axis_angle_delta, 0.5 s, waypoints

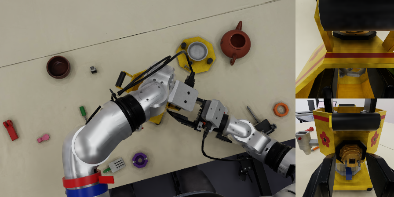R 267 -63 95, 57 82 0, 82 -57 0, 38. L 294 -22 100, 0 0 -100, -84 55 0, 33. Camera 139 34 833, 21 -5 -98, -22 -97 0

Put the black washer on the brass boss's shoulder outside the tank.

right position: -0.2 -0.2 0.1; rotation: -0.80 -0.26 0.54 0.2; gripper: 5.3
left position: 0.0 0.0 0.0; rotation: 0.05 0.31 -0.95 0.1; gripper: 0.0
